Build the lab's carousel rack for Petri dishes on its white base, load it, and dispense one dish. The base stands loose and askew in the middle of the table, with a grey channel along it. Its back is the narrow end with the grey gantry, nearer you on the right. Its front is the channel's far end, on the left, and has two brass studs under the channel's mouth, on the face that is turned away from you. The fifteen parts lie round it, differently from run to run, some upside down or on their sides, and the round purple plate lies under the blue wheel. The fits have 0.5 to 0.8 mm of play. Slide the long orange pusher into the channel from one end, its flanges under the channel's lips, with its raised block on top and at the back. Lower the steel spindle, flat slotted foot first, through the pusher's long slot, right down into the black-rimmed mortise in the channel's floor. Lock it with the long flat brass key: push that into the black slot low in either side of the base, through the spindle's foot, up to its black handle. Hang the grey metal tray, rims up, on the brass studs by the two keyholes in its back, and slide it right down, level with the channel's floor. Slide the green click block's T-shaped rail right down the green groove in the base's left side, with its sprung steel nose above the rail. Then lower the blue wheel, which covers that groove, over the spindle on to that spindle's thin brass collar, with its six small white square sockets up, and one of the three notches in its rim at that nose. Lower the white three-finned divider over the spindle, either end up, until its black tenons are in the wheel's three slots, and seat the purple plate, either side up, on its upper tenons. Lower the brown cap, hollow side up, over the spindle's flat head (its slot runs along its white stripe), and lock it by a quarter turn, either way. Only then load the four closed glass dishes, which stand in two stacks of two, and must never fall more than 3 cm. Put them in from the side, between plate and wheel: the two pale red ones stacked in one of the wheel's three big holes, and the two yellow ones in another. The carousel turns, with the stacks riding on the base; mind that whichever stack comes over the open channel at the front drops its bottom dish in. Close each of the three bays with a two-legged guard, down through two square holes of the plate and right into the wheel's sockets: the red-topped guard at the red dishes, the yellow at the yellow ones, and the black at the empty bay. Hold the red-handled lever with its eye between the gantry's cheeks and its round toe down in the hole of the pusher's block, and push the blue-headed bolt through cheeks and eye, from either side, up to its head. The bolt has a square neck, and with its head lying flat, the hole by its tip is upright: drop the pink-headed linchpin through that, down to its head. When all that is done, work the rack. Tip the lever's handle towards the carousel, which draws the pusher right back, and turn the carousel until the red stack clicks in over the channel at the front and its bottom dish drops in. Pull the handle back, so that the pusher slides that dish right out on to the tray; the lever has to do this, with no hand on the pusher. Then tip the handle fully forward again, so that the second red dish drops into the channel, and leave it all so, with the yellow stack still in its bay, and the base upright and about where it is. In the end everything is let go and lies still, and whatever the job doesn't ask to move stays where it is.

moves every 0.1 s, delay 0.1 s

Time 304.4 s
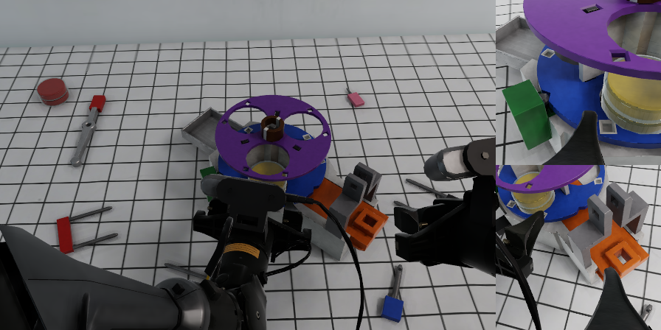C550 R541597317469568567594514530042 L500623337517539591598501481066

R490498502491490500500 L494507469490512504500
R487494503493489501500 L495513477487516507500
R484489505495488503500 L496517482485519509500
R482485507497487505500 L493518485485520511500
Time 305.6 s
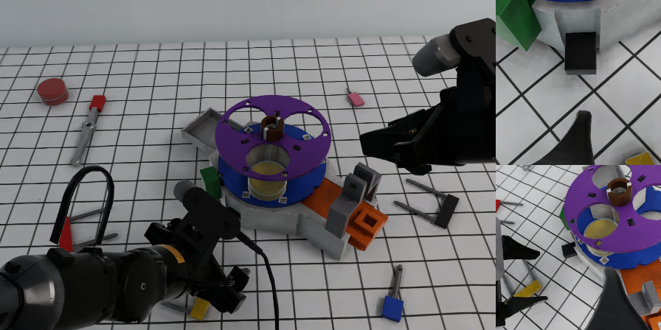C550 R529582332437561548573527563042 L486633322536578551575508434074

R499512532503484499500 L493502487490515508500
R501522527501485499500 L495501487491513507500
R502528523499485499500 L497500488492513507500
R503534523499485499500 L497499488492514508500
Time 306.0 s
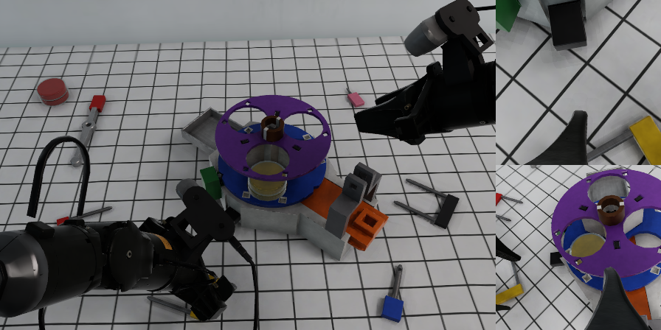C550 R530588344430561538561524575042 L483634318535586536562507422077

R501524515499488500500 L498499490494511506500
R501517517503488503500 L499499488493513507500
R502510523507488506500 L500499486492517509500
R501505519506491505500 L501499488493514508500
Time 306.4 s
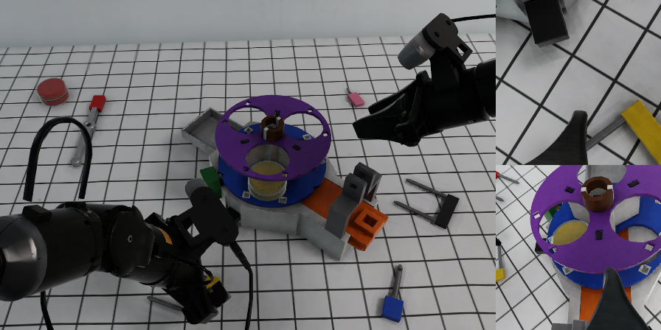C550 R532596351425559530552524582042 L483633316533590527551507414077

R500500514506494505500 L500501487493515510505
R499494511507495505500 L500501486493517511500
R498493508506496504500 L502500484492520513500
R498495504503497503500 L502499483492522514500
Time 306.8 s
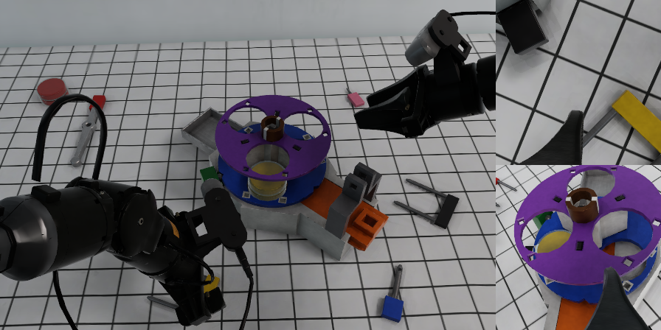C550 R533596356422554531547520586042 L482632314527595517535507407081

R497497501501498502500 L501498484493522515500
R497498500 L500497485494522516500
R497499500 L499497487495522517500
R497499500 L499496489496522518500
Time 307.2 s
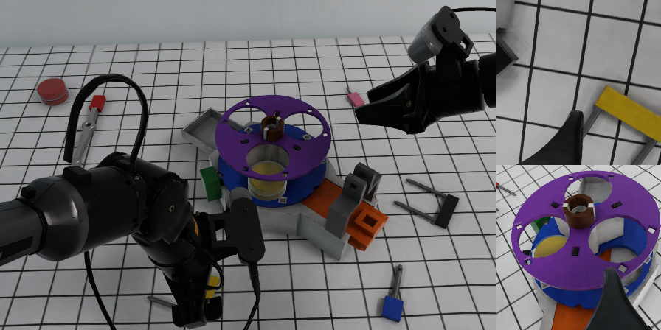C550 R532596356421554531547520586042 L483631311515599508512506401081

R498499499 L499495491497521518500
L498494492497520519500
L498494494498519519500
L499494495499519520500
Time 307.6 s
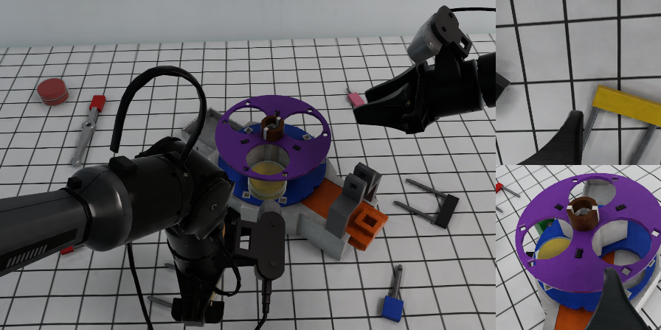C550 R532595356420553529546520587042 L484629311499600506489506401081

L499496496500517519500
L499497497500515518500
L497501498500511514500
L496504498499508511500
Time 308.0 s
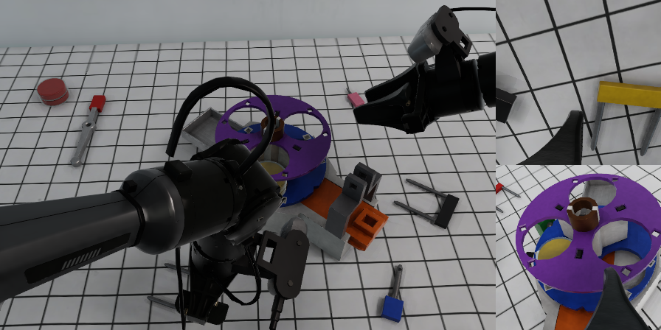C550 R532595356420553530546520587042 L485628311484598510472505404081

L496505497498505508500
L497503496498503506500
L497501495498502505500
L497499495498501504500
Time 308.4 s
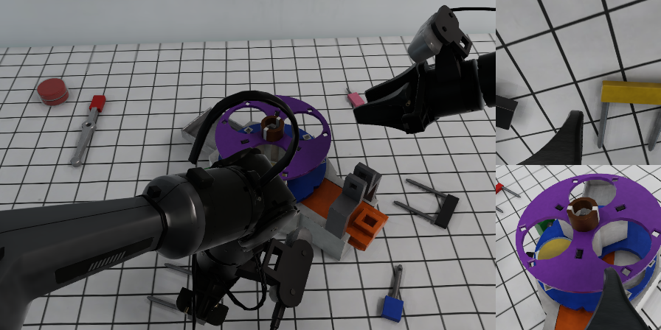C550 R532595356420553530546520587042 L485629312480597511468504405081

L497499495498501503500
L498499495498501503500
L498500495498501503500
L498500496498500503500
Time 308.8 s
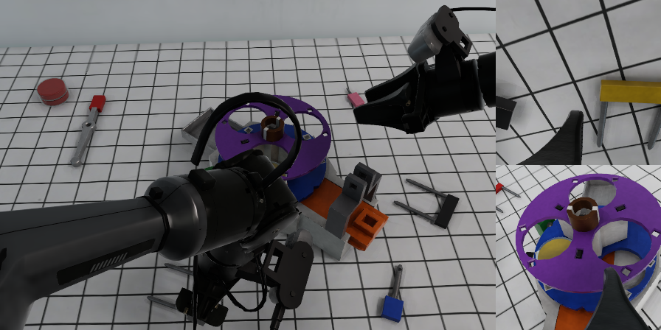C550 R532595356420553530546520587042 L485629311478597510468503405081

L498500498
hold
hold
hold
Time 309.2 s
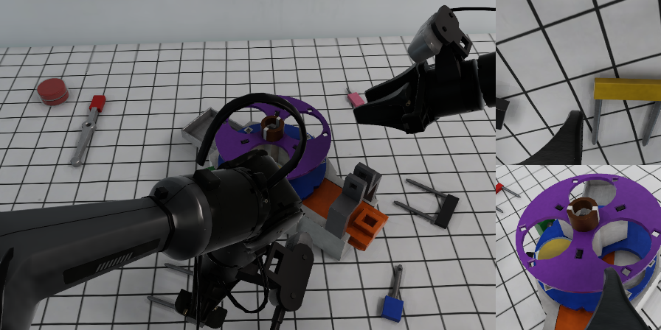C550 R532595356420553530546520587042 L484629311477597509468501405081

hold
L498509501
L496518503499501500500
L496518503
L495519503
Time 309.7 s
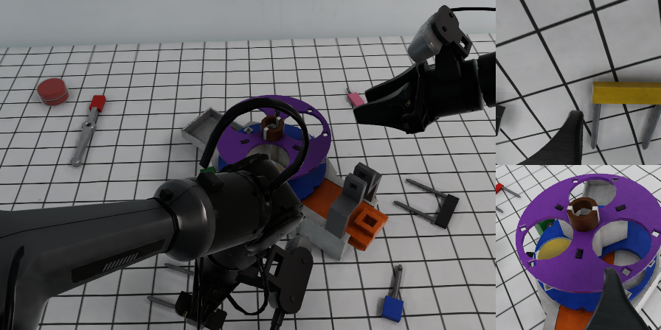C550 R532595356420553530546520587042 L484632311476597508467500406081

L494518503
L493517502
L494516502
L495514502
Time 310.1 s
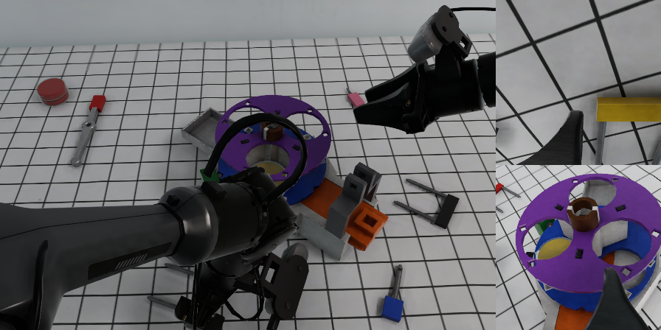C550 R532595356420553530546520587042 L483637311476597508466500406081

L495513502
L496510502
L496510501
L496510501
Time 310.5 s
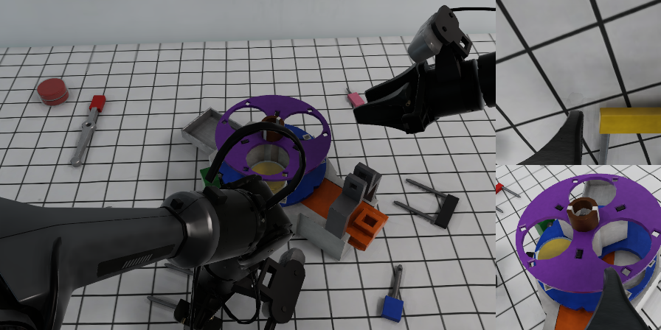C550 R532595356420553530546520587042 L483640312476597508465500406081

L496510501
L496507501
L496505500
L497503500
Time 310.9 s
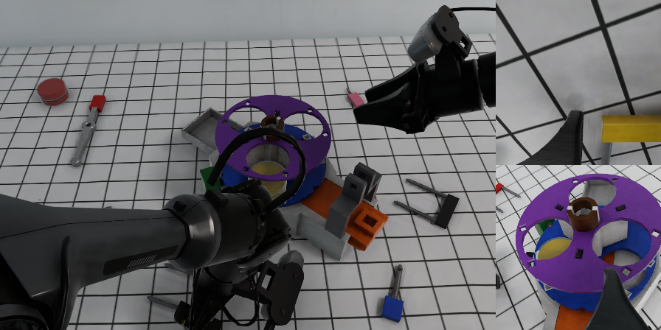C550 R532595356420553530546520587042 L482641312476597509465500406081

L496504500
L496503500
L496503500
L496503499500499500460
L497503499500499500460
L498503499500500500460
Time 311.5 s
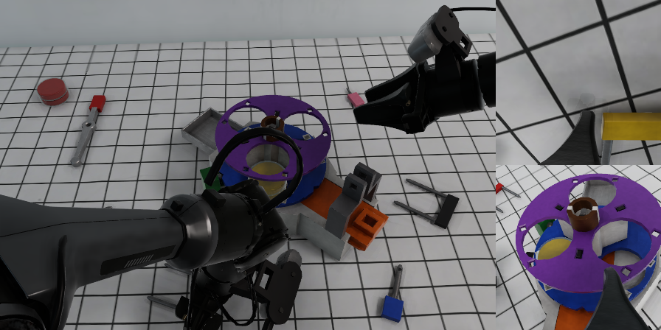C550 R532595356420553530546520587042 L482641312476597509466500406062

L499503499499500500460
L499502499499500500460
L499502499499500500460
L499502499
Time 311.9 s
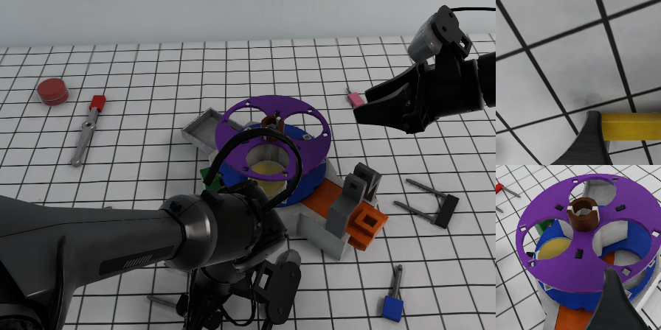C550 R532595356420553530546520587042 L481641312477597509466501406062

L499502499
L498502499
L499502499
L499502499
L499502499
L499502499
L499502499
L499502499
L499502499
L499502499
L499502499
L499502499
L497491499
L496481499499499500490
L481472500498493497490
L469463501496488494490
L462464500496484491490
L461468497496483490490
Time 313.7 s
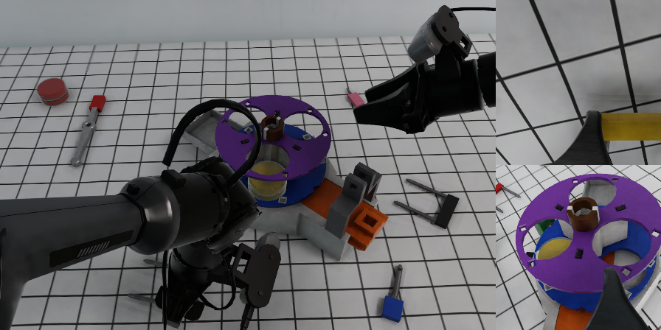C550 R532595356420553530546520587042 L472634313481598503478499403062

L473477496497488492490
L477479494498487490490
L478478493499486488490
L480476493500483485490
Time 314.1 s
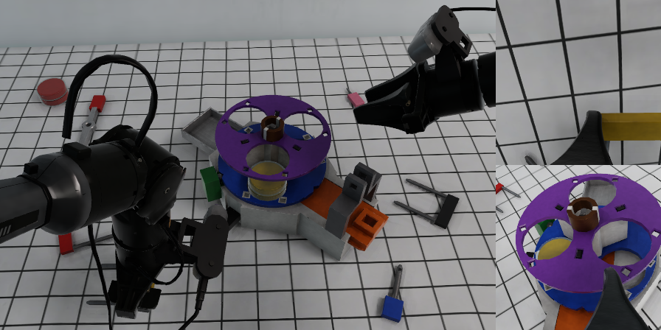C550 R532595356420553530546520587042 L462629310491600498495497400062

L484476494501483484490
L493475496503484482490
L499475497505485482490
L509472501507486481490
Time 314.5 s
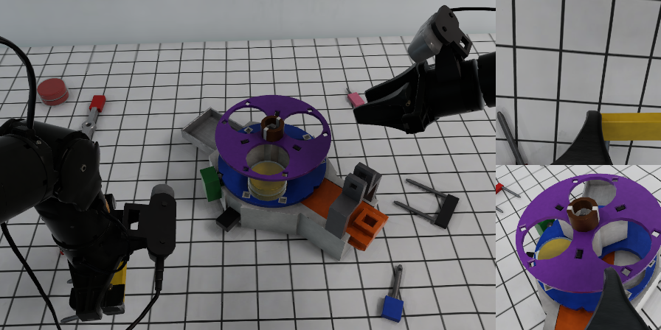C550 R532595356420553530546520587042 L456623308508600498515497401062

L517470504508487480490
L527467510510488479490
L533465514511489479490
L541462517512490478490
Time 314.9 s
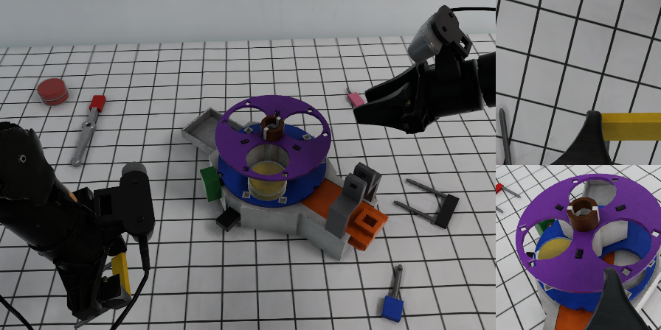C550 R532595356420553530546520587042 L460617308525596507529500404062

L546459519512491477490
L550456521513492477490
L555453522514493477490
L557450525514493476490
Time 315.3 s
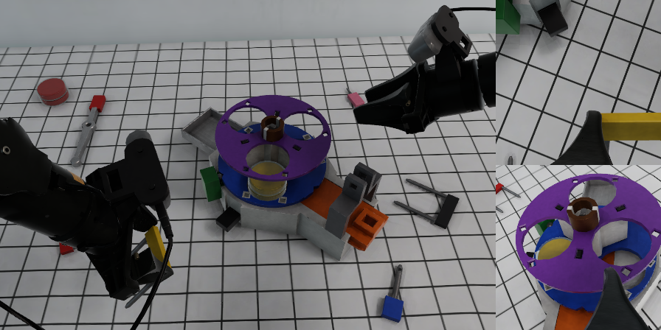C550 R532595356420553530546520587042 L474608314546586522540502408062

L557449526514492476490
L556448527514491476490
L555449527514490476490
L551451527513488477490
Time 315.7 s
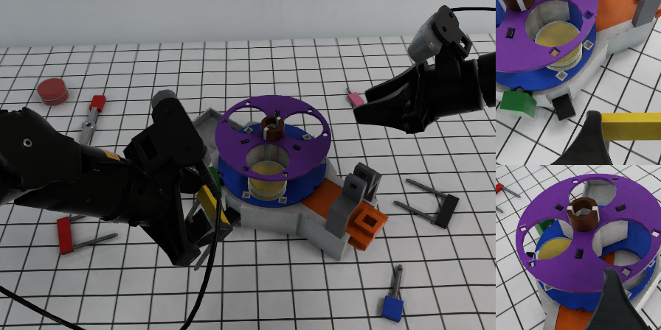C550 R532595356420553530546520587042 L490597322560570538549504413062

L547453528512487478490
L540456528511485479490
L536458528511484480490
L530463526510483481490
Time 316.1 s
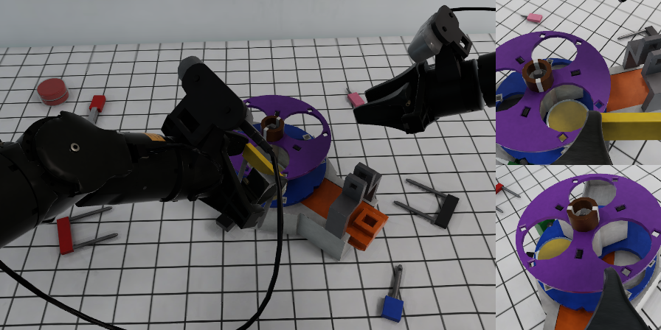C550 R532595356420553530546520587042 L503589330565553555563502423062

L526467524509482483490
L517472523509480486490
L510475523510478488490
L503480520509476489490
